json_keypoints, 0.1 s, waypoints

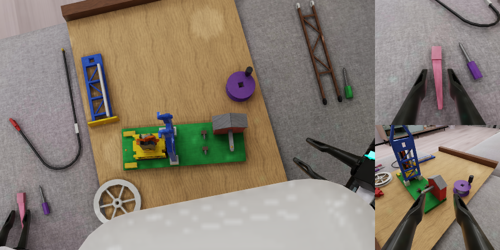R 207 -183 152, 71 66 -25, 68 -73 0, 32. L 208 334 -3, 83 -17 -53, -15 -99 9, 23. Camera 163 17 781, 19 -4 -98, -20 -98 0
{"right": {"points": [122.0, -262.7, 182.3, 188.9, -164.2, 152.3, 224.7, -202.5, 152.3]}, "left": {"points": [108.1, 354.9, 60.5, 204.6, 312.9, -1.1, 211.0, 355.4, -4.9]}}

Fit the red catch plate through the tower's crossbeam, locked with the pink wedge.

{"right": {"points": [121.4, -262.7, 181.9, 189.0, -164.4, 152.3, 224.5, -202.8, 152.3]}, "left": {"points": [110.7, 354.9, 60.1, 206.6, 313.1, -2.4, 213.1, 355.2, -5.9]}}
